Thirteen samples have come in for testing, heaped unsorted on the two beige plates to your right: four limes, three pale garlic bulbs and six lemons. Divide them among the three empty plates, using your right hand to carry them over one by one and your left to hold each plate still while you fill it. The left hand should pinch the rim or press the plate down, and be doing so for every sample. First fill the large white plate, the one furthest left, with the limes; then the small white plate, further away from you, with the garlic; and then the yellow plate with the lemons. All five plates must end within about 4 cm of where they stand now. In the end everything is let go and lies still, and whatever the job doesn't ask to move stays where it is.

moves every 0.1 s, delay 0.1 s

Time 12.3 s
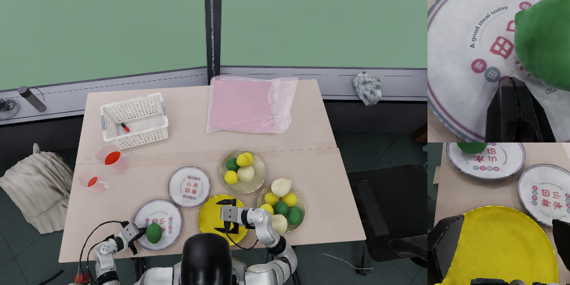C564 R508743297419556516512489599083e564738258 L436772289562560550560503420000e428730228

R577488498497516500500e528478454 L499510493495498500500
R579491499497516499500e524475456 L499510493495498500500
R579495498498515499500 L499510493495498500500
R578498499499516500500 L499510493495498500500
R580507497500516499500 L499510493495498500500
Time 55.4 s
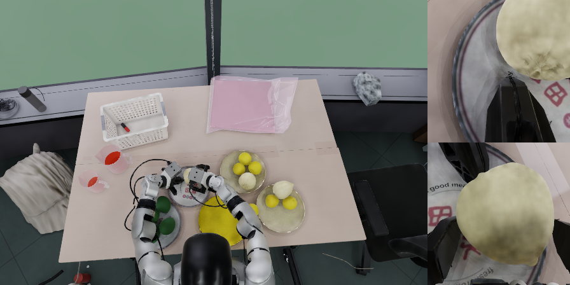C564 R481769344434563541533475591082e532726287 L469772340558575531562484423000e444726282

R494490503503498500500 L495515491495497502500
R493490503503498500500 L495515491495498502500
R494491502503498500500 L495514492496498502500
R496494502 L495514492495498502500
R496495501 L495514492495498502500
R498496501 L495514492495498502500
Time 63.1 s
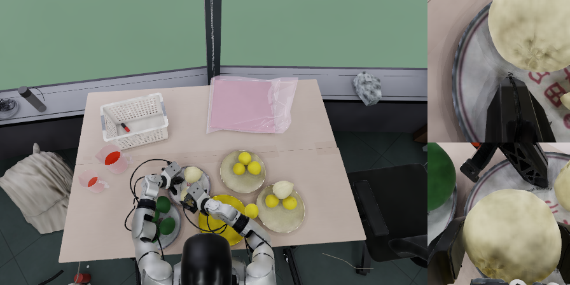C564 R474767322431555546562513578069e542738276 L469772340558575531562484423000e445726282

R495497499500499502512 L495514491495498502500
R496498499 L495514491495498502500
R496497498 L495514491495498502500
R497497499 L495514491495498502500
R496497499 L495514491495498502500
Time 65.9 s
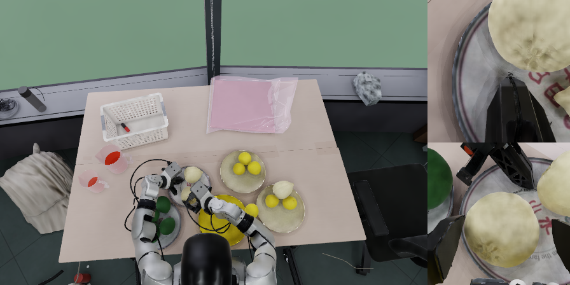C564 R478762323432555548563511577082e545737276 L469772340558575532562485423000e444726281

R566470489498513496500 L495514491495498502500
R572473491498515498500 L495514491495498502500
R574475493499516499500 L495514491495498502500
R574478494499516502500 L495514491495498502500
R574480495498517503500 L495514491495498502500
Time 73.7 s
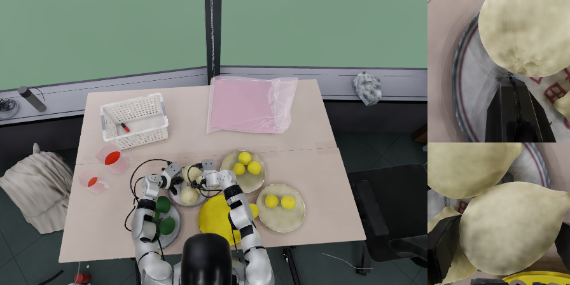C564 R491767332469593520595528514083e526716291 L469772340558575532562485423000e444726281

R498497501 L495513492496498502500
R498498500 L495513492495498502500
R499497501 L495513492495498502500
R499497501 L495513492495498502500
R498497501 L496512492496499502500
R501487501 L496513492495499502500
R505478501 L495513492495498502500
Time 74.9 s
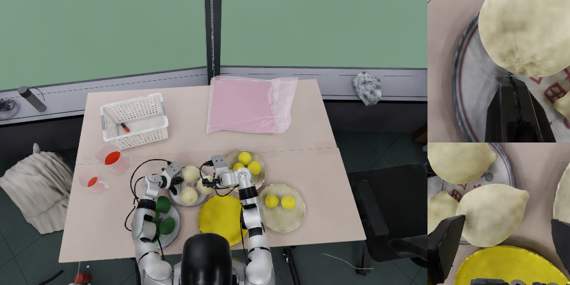C564 R505755333463588529591527531079e539720288 L469772340558575532562485423000e444726281

R548479462532471498500 L495513492495498502500
R536481448530473498500 L496504494495498502500
R538479449531477498500 L497495496495498502500
R534485451528480498500e554477407 L494486494496499502500
R530490456527482499500e532475403 L492477494
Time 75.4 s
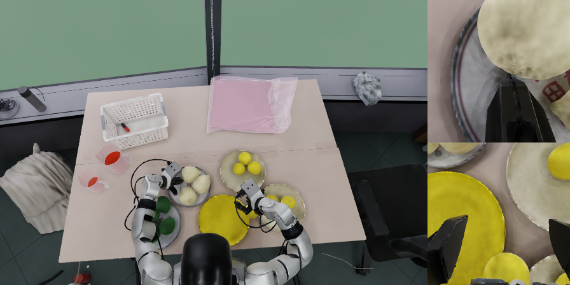C564 R532752314454575547576505565076e572724262 L468772339555578530564483425000e444726281

R521492469523485500500 L505460489500502500500
R521492481522489499500 L518448483500503500500
R514496494516493498500 L536445472502505499500
R510504497509496498500 L547448465503506498500
R505504501504498498500 L556462458506507497500
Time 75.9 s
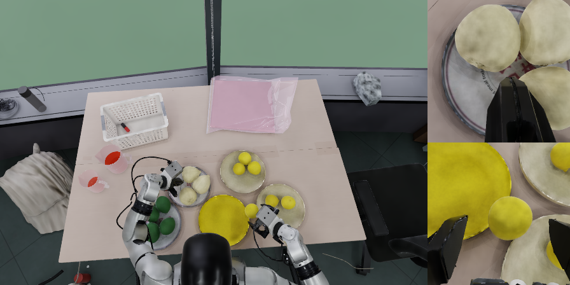C564 R542753301446562556564487576076e578718232 L473755331554580527562484424000e439723279

R503506498 L557478453507506496500
R502504498 L553495448510506495500
R503503498 L548505444510506495500
R503503498 L538517440511508493500
R502503498 L527524442512508492500
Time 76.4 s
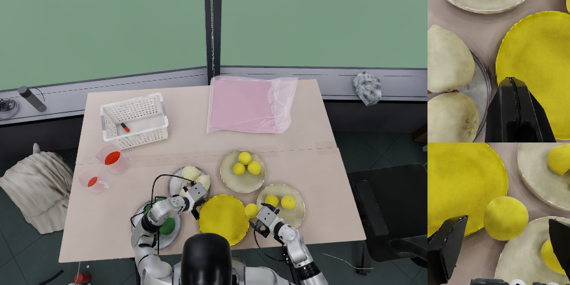C564 R542753302445561557563485576076e578719232 L496753310559574530555490417000e442732274

R502503498 L515525454513506493500
R502503498 L514519465513506493500
R502503498 L511513478510504494500
R502503498 L510511486506503495500
R502503498 L508504493503502496500e494496493
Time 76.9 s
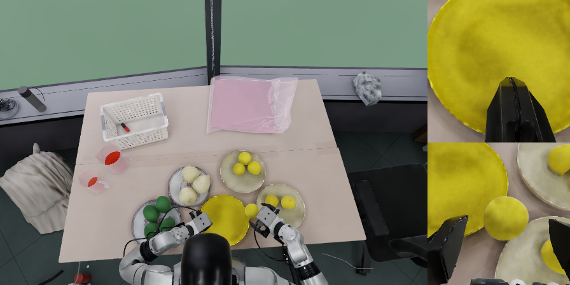C564 R542753302445561557563485576076e578719232 L500765293566566536549498413000e435738256

R502503498 L504502496501502498500e495496498
R502502498 L502500496
R502502498 L503499496
L502499497
L502499497
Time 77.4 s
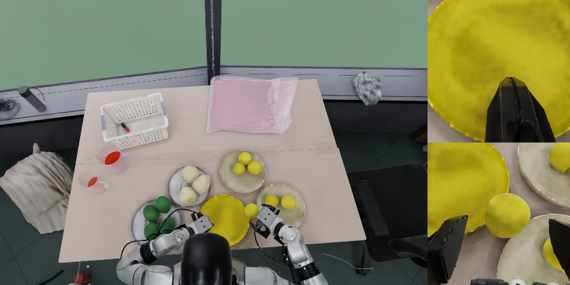C564 R543754301446562557563485576076e578719231 L501766292567564537548500412000e433737255

L502499497
L502499497
L502499497
L502499497
L502499497
L502499497
L502499497
L502499497
R497508505 L502504498
R494517509 L501510498
R490524513 L500514499
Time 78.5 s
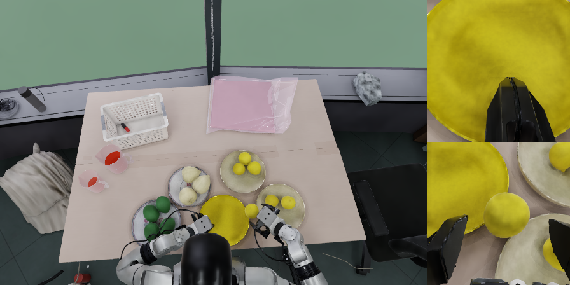C564 R543754301446562557563485576076e578719231 L502766292568564536547499412000e433737255

R488528513 L499514501
R489525510 L500513500
R491521507 L500512500
R494514504 L500510500
R495509504 L500508500
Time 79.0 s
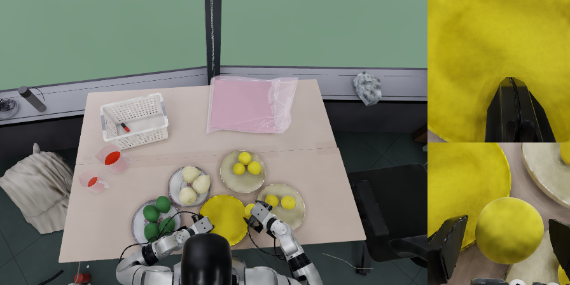C564 R538764307446562557563486576076e576726238 L502772291568564536547499412000e433738253

R497505502500500500460 L500510499
R497502502500500500460 L499513498
R498500502501500500469 L497513498
R497500501500499500477 L495513496498499503500
R492491495500499500478 L494512496497499504500
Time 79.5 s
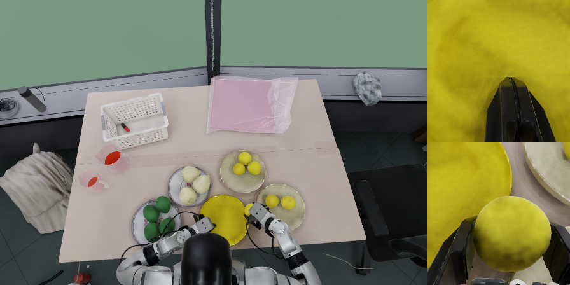C564 R538766308446562557564486576054e575727239 L503772293571560538547500412000e434738253

R486482490500499500478 L494511495497499504500
R466483481495488509490 L494512495496500504500
R451489476490479517490 L494511495497500504500
R445500472487470523490 L494511495497500504500
R446508469487467524490 L494511495497499504500
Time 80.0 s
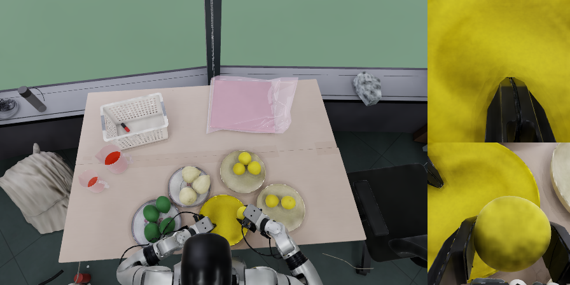C564 R529762303436560548556493583053e576727240 L504772293571559538547500412000e434738252

R458512473491473518490 L494511495497499504500
R469514477495479511490 L494511495496499504500
R481513486498488505490 L494511495496500504500
R487511493500494502490 L494511495496500504500
R493506497500498500521 L493511496497500505500
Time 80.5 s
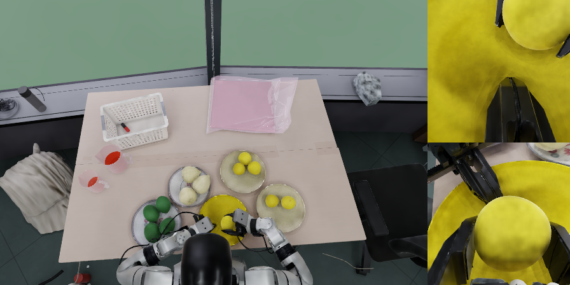C564 R512766294412545514523515596053e571734247 L504772293571559538547500412000e434738252

R495502499500499500521 L493511496497499505500
R496499500500499501516 L494511496497499504500
R497499500 L494511495496500504500
R497498500 L494512495496500504500
R497497500 L494511495497499504500
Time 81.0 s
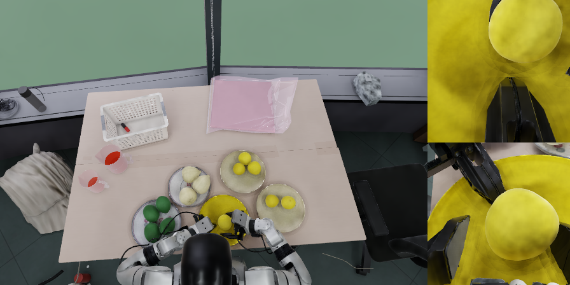C564 R511769293412545513522515596072e570735247 L504772293571559538547500412000e434738252

R496497499 L493511496497499504500
R497498499 L493511495496500504500
R497498499 L494512495496500505500
R497498499 L493512495497500505500
R497498499 L493512496497499505500
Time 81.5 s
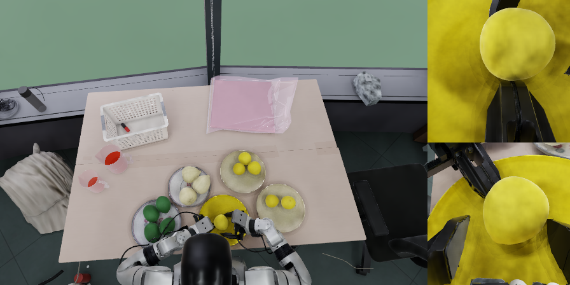C564 R511769293412545513522515596072e570735247 L504772293571559538547500412000e434738252

R497498499 L493511495497499504500
R497498499 L493511495496499504500
R498498500 L493511494496500504500
R498498500 L493511495496500505500
L493511495497500505500
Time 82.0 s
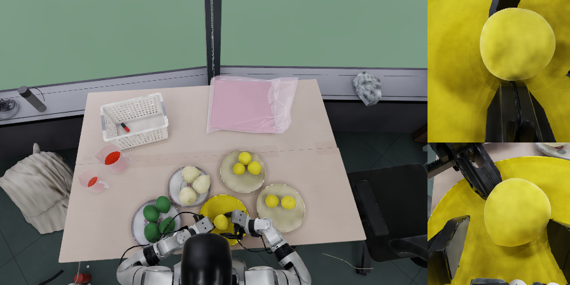C564 R510768293411545513521515597072e570735247 L504772293571559538547500412000e434739252

L493511496497500505500
L493511496497499505500
L493511495496499504500
R504491500 L493511495496500504500
R509482502 L493511495497500504500
R529474505502504500500 L493512496497499505500
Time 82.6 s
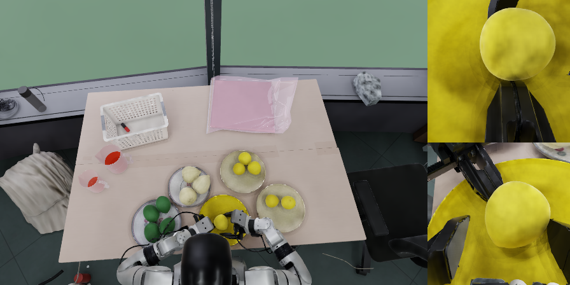C564 R511767293411545512521514597072e571734247 L504772293571559538547500412000e434739252

R545472508504508500500 L493511496497499505500
R560472512507514498500 L493512495496500505500
R566471517510517498500 L493511494496500504500
R573476519510521495500 L493511495496500504500
R575478521511522493500 L493511496497499504500
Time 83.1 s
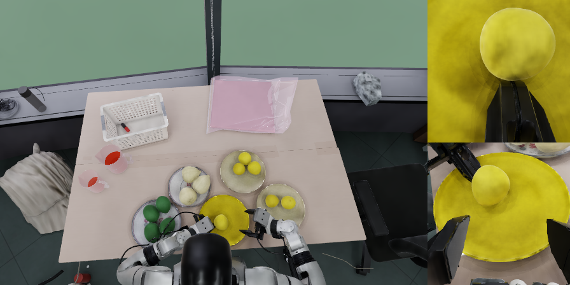C564 R533758296417547529537509593072e577724239 L504772293571559538547500412000e434739252

R578483520510522491500 L493512496497499505500
R579486520510521490500 L493511495497499505500
R577495519509518490500 L493511495496500504500
R575503517507515490500 L493511495496500504500
R564510513505511492500 L493512495496500504500
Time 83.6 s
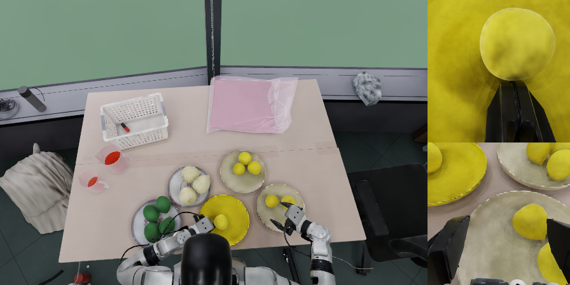C564 R561753303433550555560494579072e578719234 L504772293571559538547500412000e434739252

R553515507502508495500 L493511496497499505500
R534516504500505497500 L493511496497499505500
R521516503499503497500 L493512495497499505500
R511511499498502498500 L493511495496500504500
R507506498 L493511495496500504500
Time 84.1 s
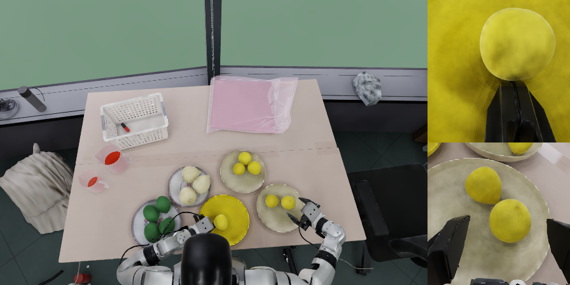C564 R580757309442550564567484573072e578724244 L504772293571559538547500412000e434739252

R505502497 L493511495496500504500
R504501498 L493511496497499505500
R504501498 L493511496497499505500
R504501498 L493511496497499505500
R504501498 L493511495496500504500
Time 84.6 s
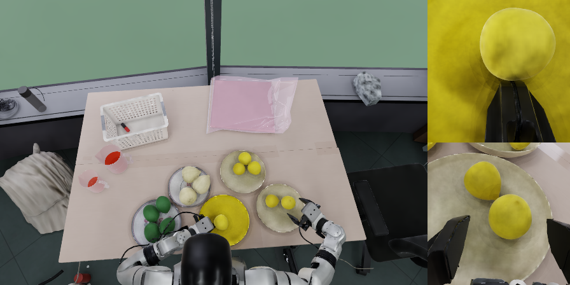C564 R580758309443551564567485572072e577724245 L504772293571559538547500412000e434739252

R504500498 L494511495496500504500
R504500498 L493511496497500504500
R504500499 L493511496497500504500
R504500499 L493511496497500504500
R504500499 L493511496497499504500
R504500499 L493511495497499504500
R503500499 L493511495497499504500
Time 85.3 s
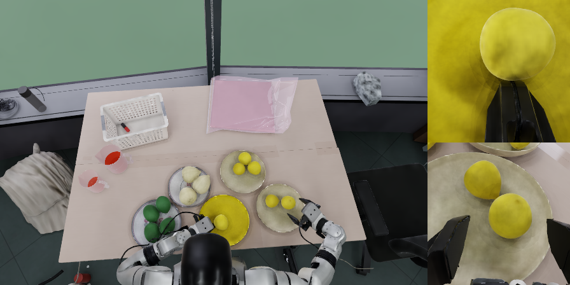C564 R580759309443551564567485572072e577724245 L504772293571559538547500412000e434739252

R504500499 L494511495497500505500
R503500499 L494511495497500505500
R500506505498501497500 L493511495497500505500
R496511512496501495500 L493510496497500504500
R493518517496502495500 L493510496497500504500
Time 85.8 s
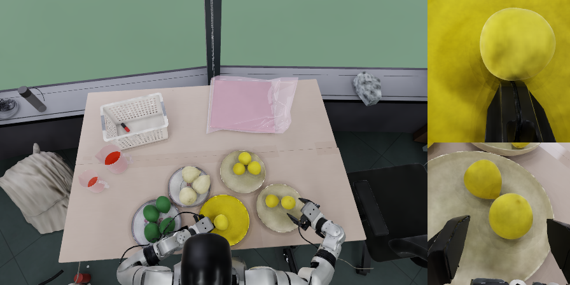C564 R580760310443552563567485573072e577725246 L504772293571559538547500412000e434739252

R492523516496502495500 L493511496497499504500
R494521512497502497500 L493511496497500504500
R498517508497502498500 L493511496497500504500
R501512505 L493511496497500504500
R501509504 L493511496497499505500
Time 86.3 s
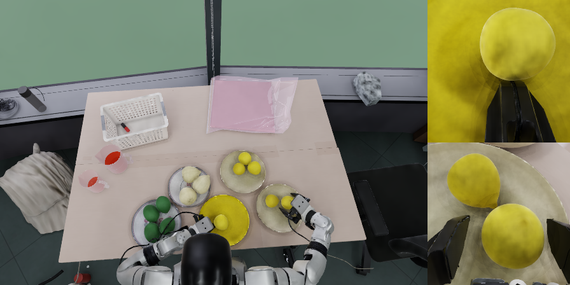C564 R575767316445557562567485573072e575728251 L504772293571559538547500412000e434739252

R502506502500501498460 L493511496497499505500
R503503501500501498460 L493511495497500505500
R504501500500501499472 L494511495496500504500
R504501500500501499479 L494511495496500504500
R500489498500501499479 L493511496497500504500
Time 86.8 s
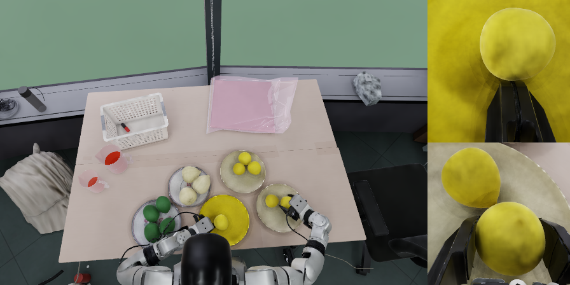C564 R574769317446557562567485573053e575728251 L504772293571559538547500412000e434739252

R496477496499500499479 L493511496497500504500
R485459494502497502490 L494511496497500504500
R477445496506493505490 L493511496497499505500
R458454486507487507490 L493511496497499505500
R444465479507484507490 L493511496497500504500
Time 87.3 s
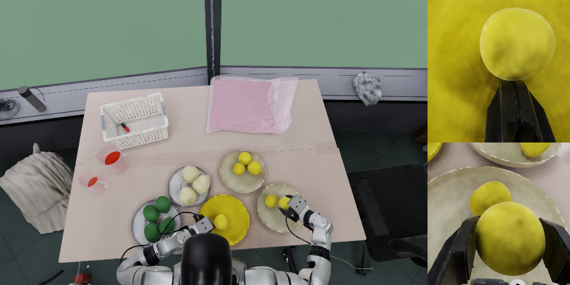C564 R568758313441556558563486577052e578724244 L504772293571559538547500412000e434739252

R431480477507480507490 L494511495496500504500
R425488480507478506490 L493511495497500504500
R426504480505480505490 L493511496497499505500
R430518477503482502490 L493511495497499505500
R445526479501488501490 L493511495497500504500
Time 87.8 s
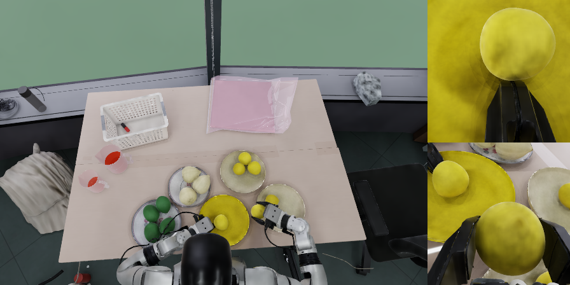C564 R537753303421545541539485591052e577725238 L504772293571559538547500412000e434739252

R457528482501492500490 L494511495496500504500
R471524489500496499490 L494511496497500504500
R479518494 L493511496497500504500
R485512498 L493511496497500504500
R488510500 L494510496497500504500
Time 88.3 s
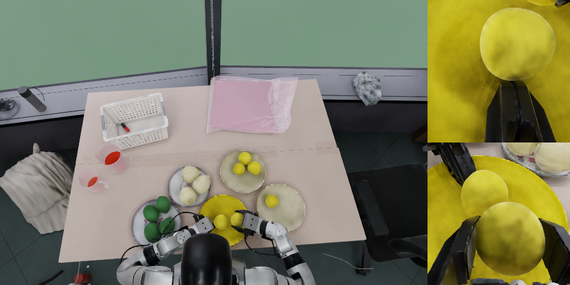C564 R522762298417544534529484594052e573731239 L504772293571559538547500412000e434739252

R489507501 L493511496497499505500
R490506501 L493511496497499505500
R491506501 L494511495497500504500
R489506499 L494511495496500504500
R488506497 L493511496497500504500
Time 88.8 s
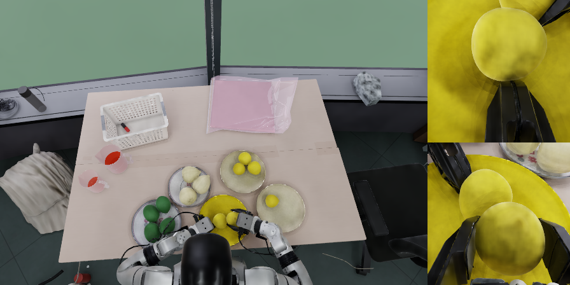C564 R517764300418544536531482593052e571734240 L504772293571559538547500412000e434739252

R487507495 L493511496497500504500
R489507492497498501519 L494511496497500504500
R491506491497497501519 L495510495496500504500
R492506489496497501515 L495510495496500504500
R491506487496495502500 L495510495496500504500
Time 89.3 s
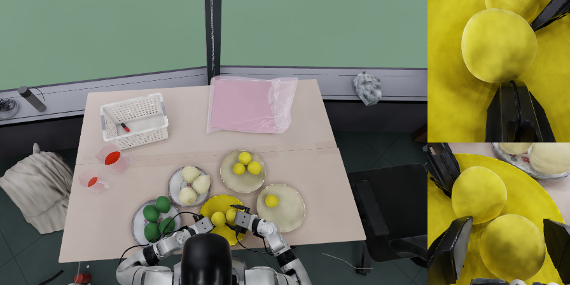C564 R516765302420545539533479592067e570735242 L503772293571559538547500412000e434738252

R491505488496496502500 L495511495497499504500
R492504489497496502500 L495511495497499504500
R493500493498498502500 L495511496497499504500
L495510495496500504500
Re497503497 L495510495496500504500
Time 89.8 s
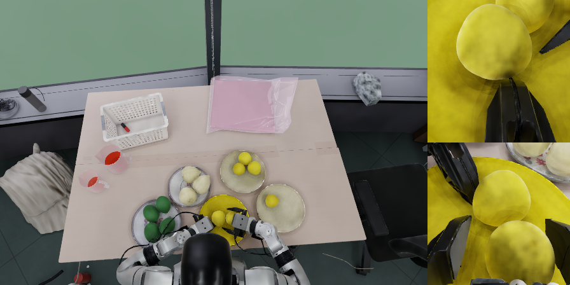C564 R513766299417545534529483594069e569736242 L503772293571559539548501412000e434738252

Re497503497 L495511495496500504500
R502501499 L494511495497500504500
R502502499 L494511495497500503500
R501502499 L495510496497500503500
R501501499 L494510496496500504500
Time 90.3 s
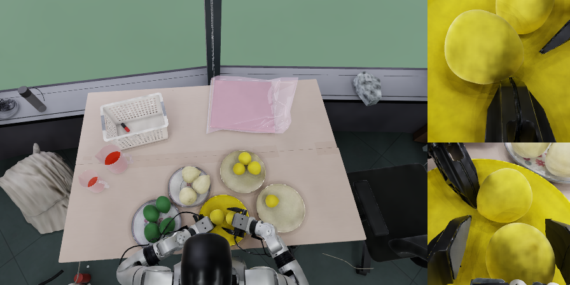C564 R513766299417544534530484594069e569737241 L503772293571559539548500412000e434738252

L494510496496500504500
R501501499 L494511495496500504500
R501501499 L494511495497499504500
R501501499 L494511495497499504500
R509494498 L494511495497499504500
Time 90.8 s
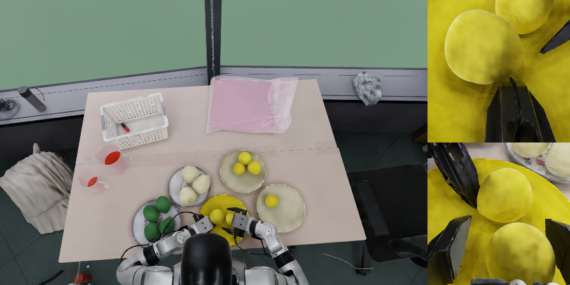C564 R513766299417544534530484594069e569736241 L503772293571559538547500412000e434738253

R516486498 L495511495496500504500
R538480503499503500500 L495510495496500504500
R554476509497507502500 L495511495496500504500
R570475517495514502500 L494511495497499504500
R576473523493518502500 L494511495497499504500
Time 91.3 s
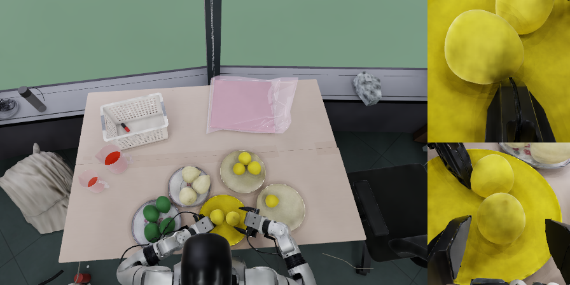C564 R525762299419547535532485594069e573731238 L503772293571559538547501412000e434738253

R579479525492520502500 L494510495497500503500
R580486526491521502500 L494510495496500503500
R569497522493518502500 L494511495496500504500
R559505518495514501500 L494511495496500504500
R539511512498508500500 L494511495497500504500
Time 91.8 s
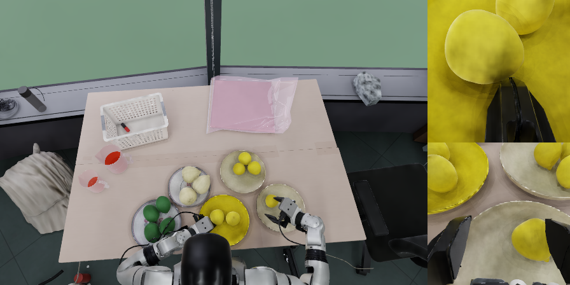C564 R558755309429551549556498583069e578724242 L503772293571559539548500412000e434738252

R525515508498504499500 L494511495497500504500
R512511503 L494511495497500504500
R507505501 L494510495497499504500
R504501500 L494510496497499504500
R503499501 L494510496497499504500
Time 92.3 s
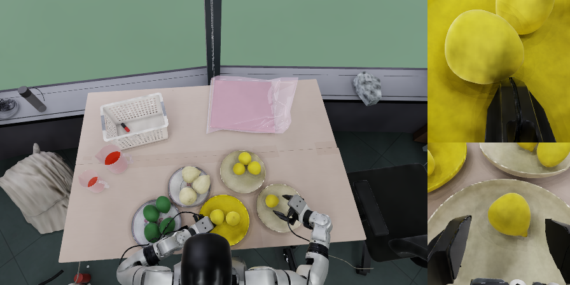C564 R566759312431552551560500580069e577725247 L503772293571559539548500412000e434738252

R503499501 L494511495496500504500
R503499501 L494510495496500504500
R503499501 L494511495496500504500
R503499501 L494511495497500504500
R503499501 L494511495497500504500
R503499501 L494511495497500504500
R503499501 L494510495496500504500
R503499501 L494510496497500504500
R502498501 L494511495496500504500
R501498501 L494511495497500504500
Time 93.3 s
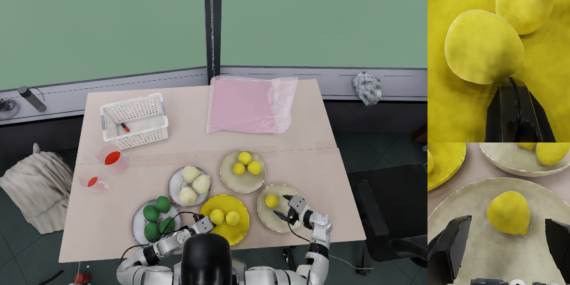C564 R566760312432552552560500580069e577725247 L503772293571559539548501412000e434739252

R501498501 L494510495497500504500
R501498501 L494510495497500504500
R501498501 L494510496496499504500
L494510495496499504500
L494511495497500504500
L494511495497500503500
L494511495497500504500
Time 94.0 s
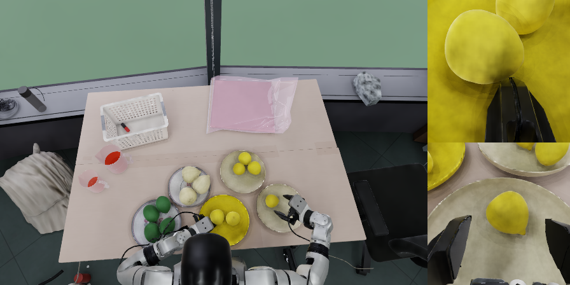C564 R566759312432552552560500580069e577725248 L503772293571559539548501412000e434739252

L494510496496500504500
L494510496497500504500
L494511495496500504500
L494511495497499504500
L494511495497499504500
R495508504 L494511495497499504500
R490515508 L494511495496500504500
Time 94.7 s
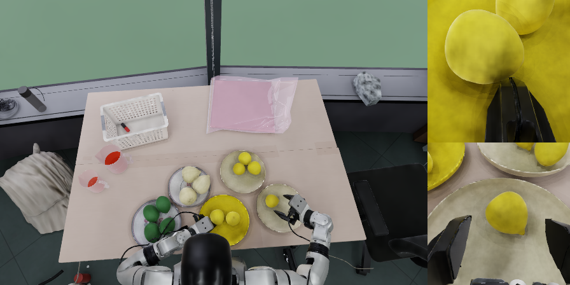C564 R566759312432552552560499580069e576726248 L503772293571559539548500412000e434738252

R484522511 L494510495496500504500
R483526511 L494510495496500504500
R485523509 L494511495497500504500
R488519506 L494511495497500504500
R491514504 L494511495497500504500
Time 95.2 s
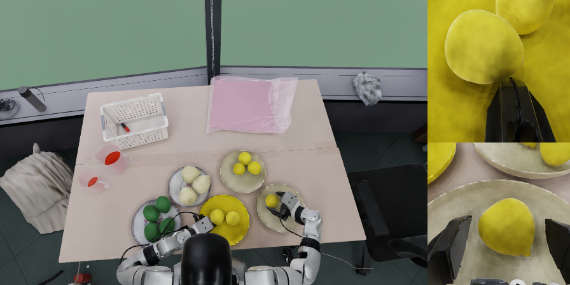C564 R561767317432552552560499580069e573730252 L503772293571559539548501412000e434739253

R492511503 L494511495496499504500
R494507502499500500461 L494510496497499504500
R495505500500500500461 L494510495497499504500
R496503500500500500475 L494511495496500503500
R496503500500500501480 L494511495496500503500
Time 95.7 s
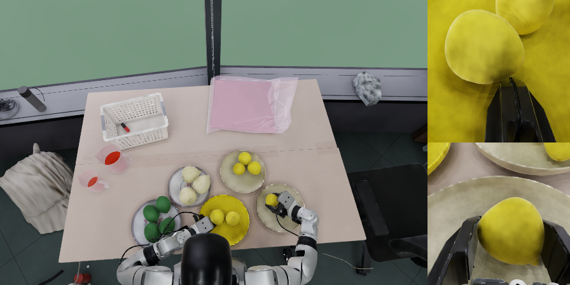C564 R559769318433552552561499579051e572731253 L503772293571559539548501412000e434739253

R492494498499499501480 L494511495496500504500
R489484498499499501480 L494510495497500504500
R475470497498499501490 L494511495497500504500
R465460499497498502490 L494511495497500504500
R445463497495497502490 L494511495496500504500
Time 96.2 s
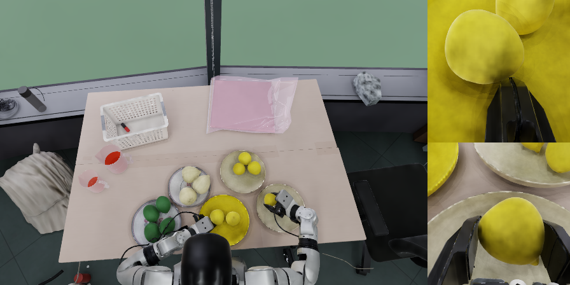C564 R557765318433554552561499580051e574729251 L503772293571559539547500412000e434738252

R433469497493496502490 L494510495497499504500
R425489496492496501490 L494510495497499504500
R423505495491495499490 L494510495497499504500
R426520493490496499490 L494511495496500504500
R429525492490496499490 L494511495496500504500
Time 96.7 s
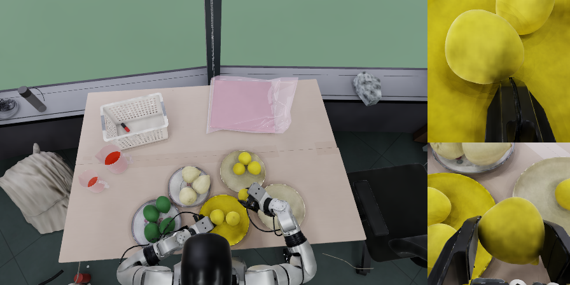C564 R530753319431556545557504582051e574728256 L503772293571559539548500412000e434739252

R441525492491496498490 L494511495496500504500
R450523492493496498490 L494511495497500504500
R465519494496498498490 L494511495497500504500
R473516496498499498490 L494511495497500504500
R482512498 L494510495496500504500
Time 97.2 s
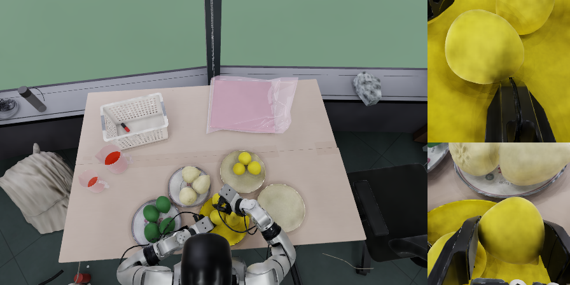C564 R504763316429561534552514584051e561737266 L503772293571559539548500412000e434739252

R485509499 L494510496497500504500
R490505499501499500518 L494511495496500504500
R492501499501499500518 L494511496497500504500
R494500498500499500514 L494510495497500504500
R494500498 L494510495497500504500
